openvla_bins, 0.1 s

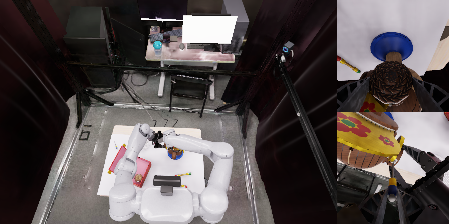R -15 194 1365, -14 14 98, -95 27 -17, 11. L -18 250 1452, 65 51 56, 19 -82 53, 58. Camera 1518, -1 -54 -84

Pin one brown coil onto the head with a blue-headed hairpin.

128 129 129 128 128 128 0 128 128 128 128 128 128 181
